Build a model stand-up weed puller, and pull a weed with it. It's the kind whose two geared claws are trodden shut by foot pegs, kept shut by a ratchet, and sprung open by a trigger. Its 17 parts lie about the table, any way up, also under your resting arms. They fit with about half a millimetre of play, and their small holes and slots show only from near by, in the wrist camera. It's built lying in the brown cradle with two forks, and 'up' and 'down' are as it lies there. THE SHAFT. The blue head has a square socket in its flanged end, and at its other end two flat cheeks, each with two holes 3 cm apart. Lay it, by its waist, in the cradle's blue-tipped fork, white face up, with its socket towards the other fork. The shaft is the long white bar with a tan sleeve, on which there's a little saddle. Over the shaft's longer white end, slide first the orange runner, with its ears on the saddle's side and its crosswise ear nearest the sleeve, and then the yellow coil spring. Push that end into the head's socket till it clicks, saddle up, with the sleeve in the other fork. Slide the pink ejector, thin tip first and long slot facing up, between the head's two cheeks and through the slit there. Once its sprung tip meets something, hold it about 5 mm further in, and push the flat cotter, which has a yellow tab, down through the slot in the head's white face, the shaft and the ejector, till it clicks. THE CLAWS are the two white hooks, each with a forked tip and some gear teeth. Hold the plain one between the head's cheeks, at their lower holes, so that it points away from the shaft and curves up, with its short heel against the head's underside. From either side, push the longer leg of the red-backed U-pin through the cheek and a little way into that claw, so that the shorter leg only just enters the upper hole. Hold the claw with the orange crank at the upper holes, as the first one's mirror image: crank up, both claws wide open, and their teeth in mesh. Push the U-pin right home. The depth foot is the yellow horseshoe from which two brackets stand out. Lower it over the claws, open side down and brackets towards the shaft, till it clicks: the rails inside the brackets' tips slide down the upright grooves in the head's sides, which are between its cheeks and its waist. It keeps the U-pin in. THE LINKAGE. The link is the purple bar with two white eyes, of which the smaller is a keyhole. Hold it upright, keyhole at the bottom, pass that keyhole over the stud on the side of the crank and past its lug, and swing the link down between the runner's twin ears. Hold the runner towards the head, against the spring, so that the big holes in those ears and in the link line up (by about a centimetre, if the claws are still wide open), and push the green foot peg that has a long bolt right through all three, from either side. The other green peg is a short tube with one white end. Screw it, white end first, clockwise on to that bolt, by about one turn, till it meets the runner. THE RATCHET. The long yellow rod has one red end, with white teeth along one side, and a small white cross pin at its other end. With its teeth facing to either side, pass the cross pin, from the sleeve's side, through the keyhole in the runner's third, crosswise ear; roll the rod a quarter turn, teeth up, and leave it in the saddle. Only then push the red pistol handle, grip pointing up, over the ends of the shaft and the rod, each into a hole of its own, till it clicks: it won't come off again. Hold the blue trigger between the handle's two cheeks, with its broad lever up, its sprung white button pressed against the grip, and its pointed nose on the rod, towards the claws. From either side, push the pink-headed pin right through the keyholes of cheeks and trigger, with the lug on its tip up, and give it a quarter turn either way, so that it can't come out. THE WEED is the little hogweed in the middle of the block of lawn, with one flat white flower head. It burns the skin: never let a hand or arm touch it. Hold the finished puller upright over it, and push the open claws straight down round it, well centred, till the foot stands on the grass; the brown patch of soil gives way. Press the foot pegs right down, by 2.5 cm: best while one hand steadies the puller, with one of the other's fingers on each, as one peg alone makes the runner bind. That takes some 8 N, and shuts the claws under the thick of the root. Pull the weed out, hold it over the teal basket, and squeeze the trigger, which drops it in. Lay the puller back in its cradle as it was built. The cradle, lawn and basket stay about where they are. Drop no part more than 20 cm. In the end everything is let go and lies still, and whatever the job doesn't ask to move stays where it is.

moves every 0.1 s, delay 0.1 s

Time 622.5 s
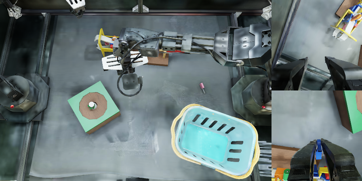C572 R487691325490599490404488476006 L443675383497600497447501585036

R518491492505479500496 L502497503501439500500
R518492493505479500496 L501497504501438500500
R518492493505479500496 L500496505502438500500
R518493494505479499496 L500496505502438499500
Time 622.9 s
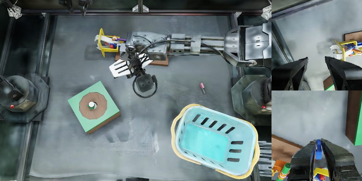C572 R495690323494600494413492451006 L442675383499600495402500520036

R519494494505479499496 L500496505502438499500
R519494494504479499496 L499497504502438500500
R512495496503487499496 L512496495500461497500
R504496497501495500496 L524497487498483494500
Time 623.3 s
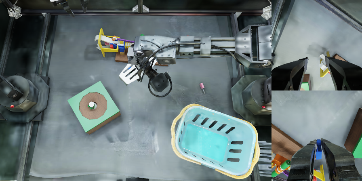C572 R502689322498600497428497430005 L441675383502600495416499446036

R501497498 L533496479497495492500
R500497498 L537497475496498492500
R499496498 L537496474496499492500
R499497498 L528497482497499494500
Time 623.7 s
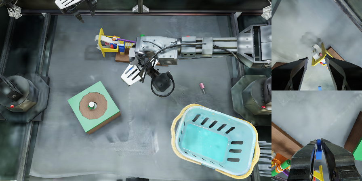C572 R503689322498600498430497429005 L450674375510599491422502437036

R499497498 L526496482497499494500
R499497498 L527496481496498494500
R499497499 L530495477495498494500
R499498499 L531495475495498494500
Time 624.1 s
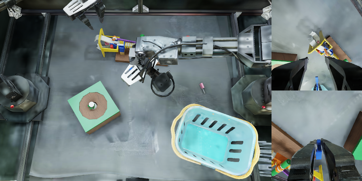C572 R502688322498600498430497429005 L459674368517597485424503435036

L530494474495498494500
L529493473495498494500
L528493473494498494500
L528493472494498494500
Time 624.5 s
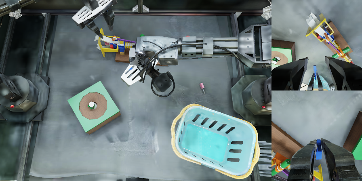C572 R502688322498600498430497428005 L469674358523595479426502433036

L529496471494498495500
L530500469494499495500
L531501467494499495500
L524501475495499496500
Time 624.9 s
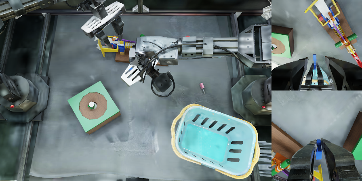C572 R502688322498600498430497428005 L478674348528592472428501431036

L519507480497499498500
L516512485
L514514485
L511512487
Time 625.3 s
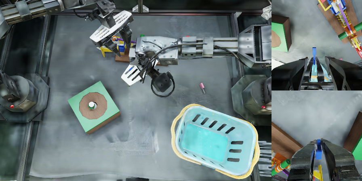C572 R502688322498600498430497428005 L484676341530590469428500430036

L508511489
L506510491
L505509492
L505508493
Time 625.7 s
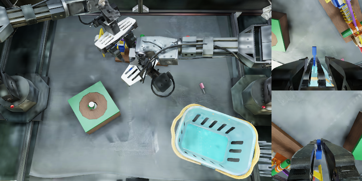C572 R502688322498600498430497428005 L487680338530590469428500430036

L504508493
L503507493
L504507493
L503505494
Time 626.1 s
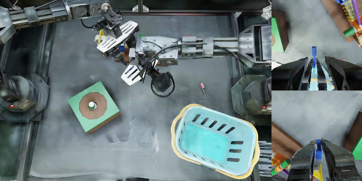C572 R502688322498600498430497428005 L489682336530590469428500430036

L501504495
L500502497
L500501497
hold
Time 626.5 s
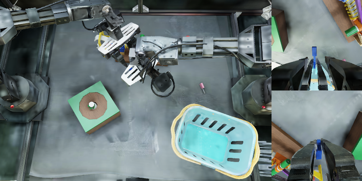C572 R502688322498600498430497428005 L489683335530590469428500430036

hold
hold
hold
L500501498
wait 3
L499507497
L499514494
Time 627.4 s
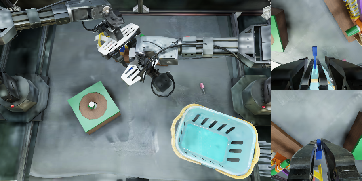C572 R502688322498600498430497428005 L489684335530590469429500430036

L500517493
L501516494
L501512495
L501509497
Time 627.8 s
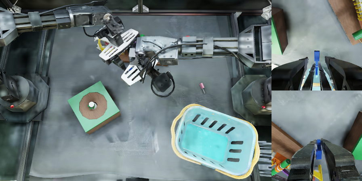C572 R502688322498600498430497428005 L489689333530590469429499429036

L502508497
L502507498
L502508497
L502508497
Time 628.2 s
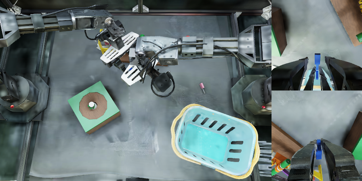C572 R502688322498600498430497428005 L490692332530590469429499429036

L502508497
L501505498
L501503499
hold
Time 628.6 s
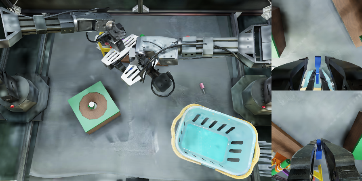C572 R502688322498600498430497428005 L490694331530590469429499429036

hold
hold
hold
L499500500501501501490
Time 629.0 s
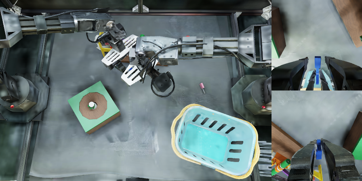C572 R502688322498600498430497428005 L490694331530590469429499430036

L499500499501501501490
L500500499501501500468
L501499500500500500473
L500499500500500500487
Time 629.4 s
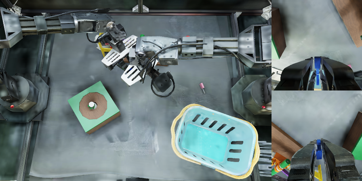C572 R502688322498600498431497428005 L490695331530590469428500430012

L500499500500500500491
L499500500500500500491
L499500500500500500491
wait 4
R500500500501500500522
R500500500500500500522
R500500500500500500515
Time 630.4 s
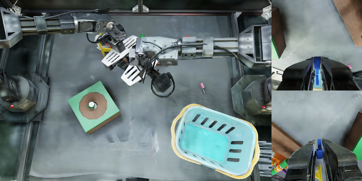C572 R502688322498600498431497428017 L490695330530590469428500430010

L501498501
L501498501
L501498501
L501498501
L501498501
L501498501
R505489497 L501498501
R510477495 L501498501
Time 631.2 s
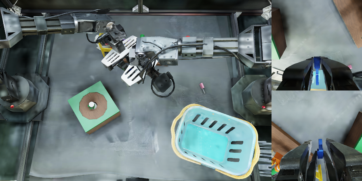C572 R503688322498600498431497428025 L490695330529590469428499430010

R523476497498501499500 L503492506505501496491
R534483501496502497500 L506485511510503492491
R534492503495503495500 L506485512511503492491
R535502506494504494500 L506482514513504491491
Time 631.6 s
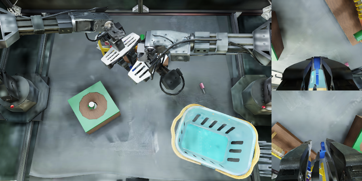C572 R510680321499600496429496429025 L491692333533591474427507432010

R537508507493505494500 L507480516516505489491
R540512506492505494500 L509480521519506488491
R540514507492506494500 L510483525520507489491
R539514504491506494500 L511488528520507491491
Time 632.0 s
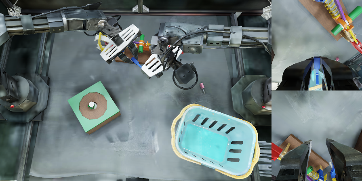C572 R522681323504599488425495434025 L494686340544589490426529440010

R539514501491506494500 L512492531521507491491
R539513499491506495494 L513494532521507492491
R539513498491506495494 L512495533521508493491
R539513496491506495500 L512495533521508494491
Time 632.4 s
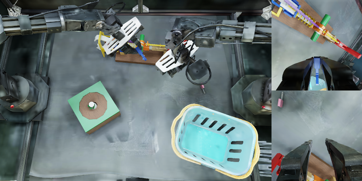C572 R535684324507597478420492440022 L498683350553585507425550457010

R539513494491507495500 L512496533521508495491
R538514493491507495500 L512497532521508495491
R537514492491507495500 L512497530521509496491
R539517491489509494500 L512496527520509496491
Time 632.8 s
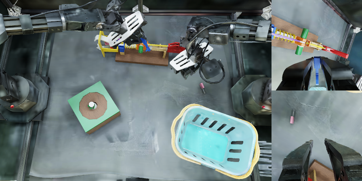C572 R547687322509594468416490447020 L503680360560577521426564479010

R540519490487511494500 L512495524519509496491
R532517492489509494500 L508499518514507498491
R524520498489510493500 L509497516515508498491
R521526502487512491500 L510496517517509498491
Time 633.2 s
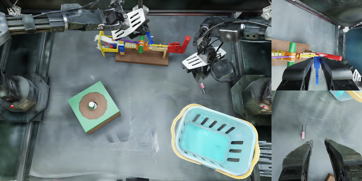C572 R558691321508590456410488458020 L507677366567569530428570500010

R520530505485515489500 L512493517519511497491
R518531506485516489500 L513492516520512497491
R517530504485516489500 L513491514520512497491
R517529503484516490500 L513492511520512497491
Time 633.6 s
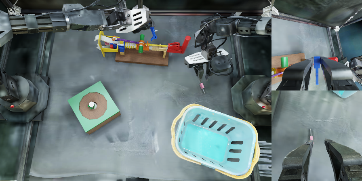C572 R562699324507582443403491475020 L512673371573558534433570525010

R514520499489510493500 L509497511520512500491
R510511496493505495500 L505504510519512504491
R506507494496501497500 L510493504514510497491
R505506493496500497500 L517480497508510488491
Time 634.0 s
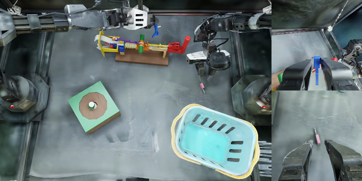C572 R565703326504576435401494487020 L515670373579550536439562549010

R506506493496500497500 L515482496504507489491
R506505493496500497500 L507496500508506497491
R505505493496500497500 L502507504513507504491
R505505493496500497500 L504506502516509503491
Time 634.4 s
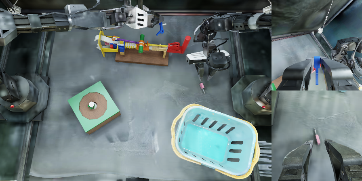C572 R565703326504576435401494487020 L519665371586540532449561561010

R506505493497500497500 L507500500516511500491
R506505494497500497500 L509497496515513498491
R505505494497499497500 L509497493516514498491
R505505494497500497500 L508498491516514498491
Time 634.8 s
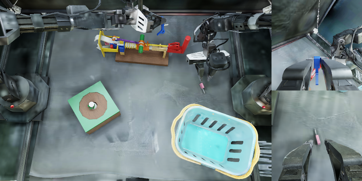C572 R565703326504576435401494487020 L522663370590534527459547578010

R505505494497500498500 L507500489516515498491
R505505494497500498500 L506501488515515498491
R505504494497500497500 L505501487515515498491
R505504493496500497500 L506503487514515498491
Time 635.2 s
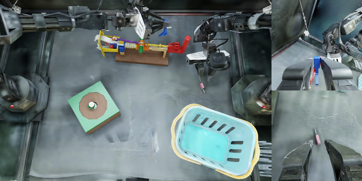C572 R565703326504576435401494487020 L525661364595527516475532592010

R505504494496500497500 L507505487514516498491
R505505494497500497500 L511509492514515497491
R505505494497500498500 L514510497513514497491
R505505494497500497500 L513506500509510497491
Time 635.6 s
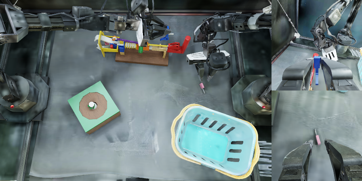C572 R565703326504576435401494487020 L527664359597524502494515599010

R505504494497500497500 L510504504507507497491
R505505494497500497500 L509503505506506497491
R505504495497500497500 L508503505504505498491
R505505494497500497500 L507502505504504498491
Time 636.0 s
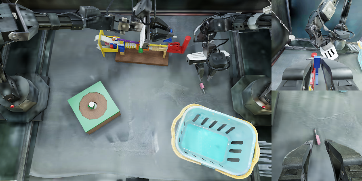C572 R565703326504576435401494487020 L530668358597522494504507600010

R505505494497500497500 L507502505504504498491
R505505494497500497500 L507503505504504498491
R505505494497500497500 L507501505503504498491
R505505494497500497500 L505499505502502498491
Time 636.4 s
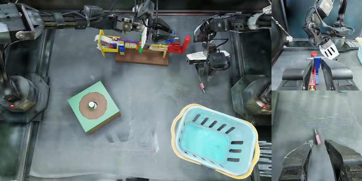C572 R565704326504576435401495487020 L532670358597522490509502600010

R505503495497500498500 L503496505
R503502496 L503495505
R502501498 L502495505
L502495505
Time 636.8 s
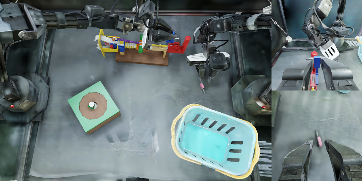C572 R566704325505574433401496488020 L533671358597522489511501599010

L502495505
L502495504
L502495504
L502495504
L502495504
L502495504
L501497504
L501497503
L501498502
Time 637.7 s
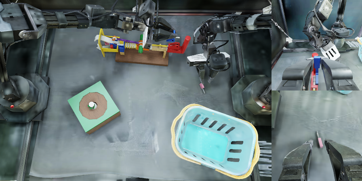C572 R566705325506574433401496488020 L533670358597521489511501599010

hold
hold
hold
R498507499498499499500
R496514498496498499500
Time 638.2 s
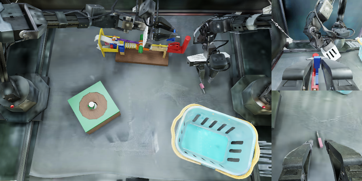C572 R566705324506573432401497487020 L533670359597521489511501599010

R496512499496498499500
R494511500
R494510500499498501500
R495509501
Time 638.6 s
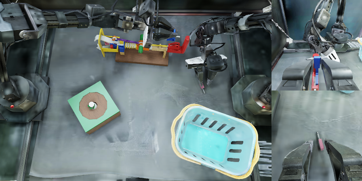C572 R566709324508570429401498486020 L533669359597521490511501599010

R495508502500499501500
R496507501
R495506502
R496507502
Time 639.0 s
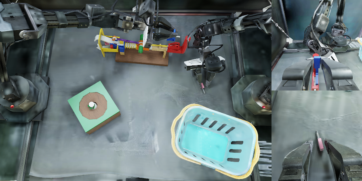C572 R566712323509569428401497485020 L533669359597521489511501599010

R496508502
R497507502
R496504501
R497501501
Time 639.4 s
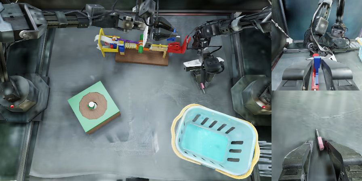C572 R566714323509569428401497485020 L533669359597521489511501599010

R497501501
R497501501
R497501501
R497501501
R497501501
R497501501
R498501501
R498501501
R498501501
R498499502
R499497502
R499497503
R498498503
R498498503
R499498502
R499498502
R499498502
R499498502
R499498502
R499498502
R499498502
R499498501
R499498501
R499498501
R499498501
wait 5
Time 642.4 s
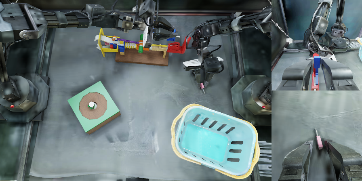C572 R565714324509569428401497485020 L533669359597521489511501599010

L499502501
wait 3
R500500500500500500480
R500500500500500500480
R500500500500500500493
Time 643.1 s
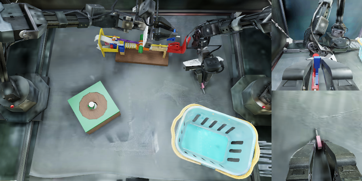C572 R565714324509569429401497485007 L533669359597521489511501599010

R500500500500500500495
R500500500500500500495
R500500500500500500495
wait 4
R502485500
R503470499
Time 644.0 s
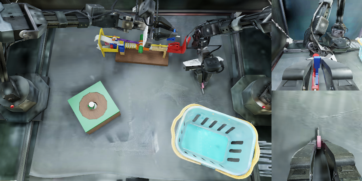C572 R565713324509570429401497485006 L533669359597520489511501599010

R502475499
R501473496500503500495
R500468494501506500495
R501470493501506500495
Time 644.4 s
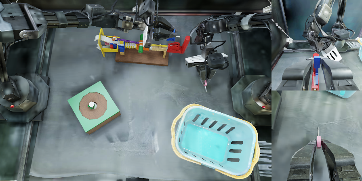C572 R565703323507570429401496486006 L533669359597521489511501599010

R496479489501512502495
R490486486502517502495
R486491487503521503495
R484494487503522503495
